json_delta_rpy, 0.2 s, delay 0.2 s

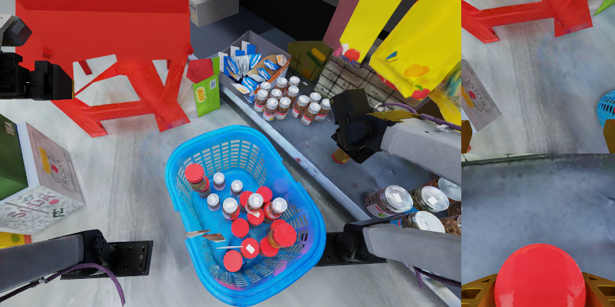R 269 -382 231, 34 -60 -72, -86 -51 1, 51. L 277 350 435, 47 0 -88, -2 -100 -1, 93. Camera -13 8 694, 49 -4 -87, -4 -100 2

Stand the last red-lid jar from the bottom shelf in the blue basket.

{"right": {"position": {"x": -0.2, "y": -0.5, "z": -0.1}, "grip": 0.11}}
